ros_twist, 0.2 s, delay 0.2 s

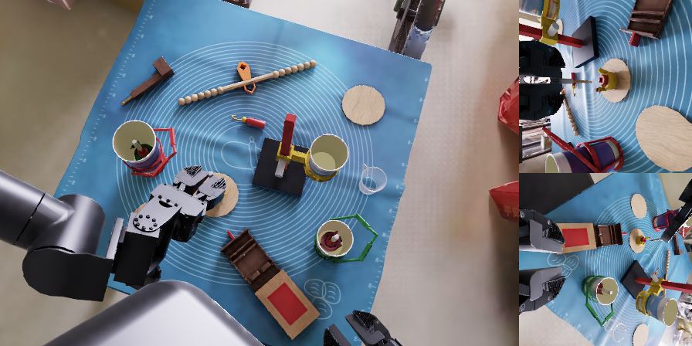R 199 -127 129, 38 55 -75, 83 -56 0, 21. L 327 190 123, 67 0 -74, 2 100 2, 8. Camera 165 10 941, 25 12 -96, 43 -90 0

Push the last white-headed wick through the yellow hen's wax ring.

right_twist: {linear: {x: 0.000, y: 0.000, z: 0.000}, angular: {x: 0.00, y: 0.00, z: 0.00}}
right_gripper: {position: 0.022}
left_twist: {linear: {x: -0.002, y: 0.001, z: -0.003}, angular: {x: 0.00, y: 0.00, z: 0.00}}
left_gripper: {position: 0.000}
